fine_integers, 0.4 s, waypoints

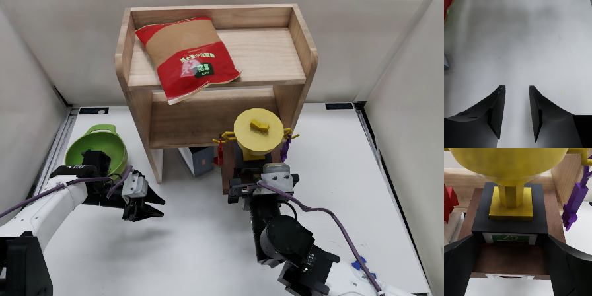R 304 -71 299, 99 9 6, 9 -100 1, 78. L 287 161 134, 2 -94 -34, -100 -3 1, 29. Camera 0 11 831, 56 -2 -83, -1 -100 2
30401,-7118,29936,-21139,-1084,-22384,7820,28730,16067,13363,14925,-14350,10289,2934

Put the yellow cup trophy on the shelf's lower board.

35764,-6619,29450,-21110,-1314,-22381,3765,28722,16062,13361,14914,-14337,10294,3002
